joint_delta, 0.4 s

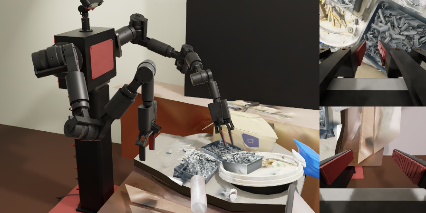R joints -71 62 126 -111 44 143 16, 433 -435 217, -2 1 -100, -1 -100 -1, 86. L joints 14 78 -14 -49 -66 55 23, 671 85 78, 36 -18 -91, -93 -7 -36, 29. Camera 937 -1676 912, -32 88 -34, 94 34 0

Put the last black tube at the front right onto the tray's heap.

L478454483377521570427521
